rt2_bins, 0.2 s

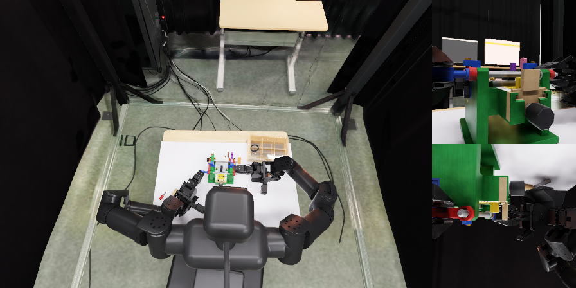R 396 -70 116, 3 100 0, -1 0 100, 11. L 363 122 116, 85 -52 0, 0 0 -100, 18. Camera -88 36 1337, 46 1 -89, 3 -100 1

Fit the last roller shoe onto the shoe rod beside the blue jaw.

0 128 128 128 128 128 128 255 128 128 128 128 128 128 255
